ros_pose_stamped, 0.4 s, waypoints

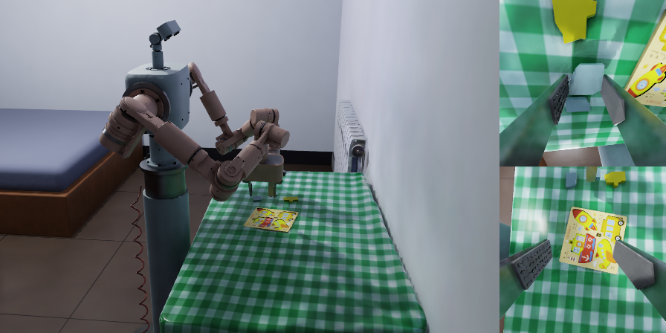R 387 -51 134, -1 47 -88, 100 0 -1, 81. L 407 178 42, -1 -10 -100, 0 -100 10, 41. Camera 518 -1776 869, -10 93 -34, 99 10 0
right_pose: {position: {x: 0.3866, y: -0.0507, z: 0.1345}, orientation: {x: -0.687, y: -0.686, z: -0.167, w: 0.173}}
right_gripper: {position: 0.0813}
left_pose: {position: {x: 0.4068, y: 0.1780, z: 0.0422}, orientation: {x: 0.999, y: 0.000, z: -0.005, w: 0.048}}
left_gripper: {position: 0.0410}

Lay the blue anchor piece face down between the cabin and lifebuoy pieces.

right_pose: {position: {x: 0.3860, y: -0.0530, z: 0.1347}, orientation: {x: -0.687, y: -0.691, z: -0.158, w: 0.159}}
right_gripper: {position: 0.0820}
left_pose: {position: {x: 0.4080, y: 0.1813, z: 0.0320}, orientation: {x: 1.000, y: 0.001, z: -0.002, w: 0.030}}
left_gripper: {position: 0.0374}
